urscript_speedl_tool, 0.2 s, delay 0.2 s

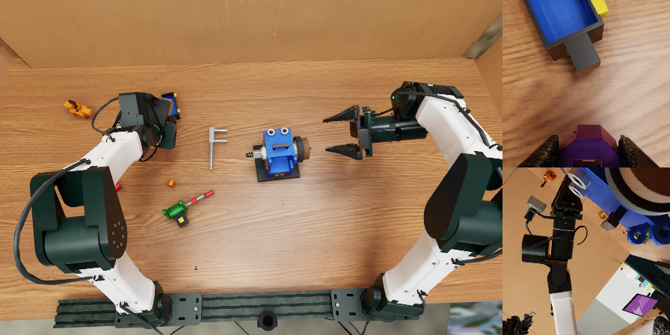R 185 586 312, -94 34 6, 17 62 -77, 59. L -241 732 397, 7 84 54, 99 2 -17, 28. Camera 785, 1 93 37, 100 -1 0

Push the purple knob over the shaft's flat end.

speedl(in_tool([-0.089, -0.026, -0.009, 0.06, 0.07, -0.37]), a=5) # right
rq_move(87) # right
speedl(in_tool([0.078, 0.120, 0.001, -0.13, 0.42, 0.01]), a=5) # left
rq_move(255) # left
